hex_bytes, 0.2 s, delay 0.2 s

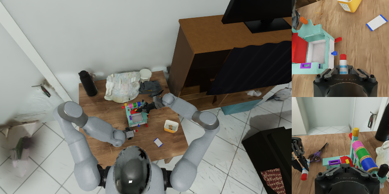R -56 1208 595, -83 55 -4, -5 0 100, 0. L -78 1283 452, 28 85 44, 24 39 -89, 20. Camera 1403, 1 86 52, 100 -2 0

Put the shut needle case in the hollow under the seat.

800800800800800800FFF8DB71689C800800800FFF
